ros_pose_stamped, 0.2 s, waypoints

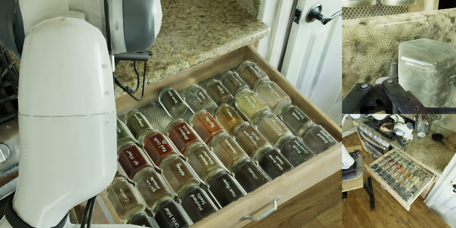R 650 103 38, -14 45 -88, -44 77 46, 60. Camera -213 -115 852, 67 -1 -74, -1 -100 0
pose: {position: {x: 0.6504, y: 0.1033, z: 0.0376}, orientation: {x: 0.238, y: -0.940, z: -0.243, w: 0.013}}
gripper: {position: 0.0598}

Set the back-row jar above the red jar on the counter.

pose: {position: {x: 0.6491, y: 0.1010, z: 0.0370}, orientation: {x: 0.240, y: -0.939, z: -0.244, w: 0.022}}
gripper: {position: 0.0783}
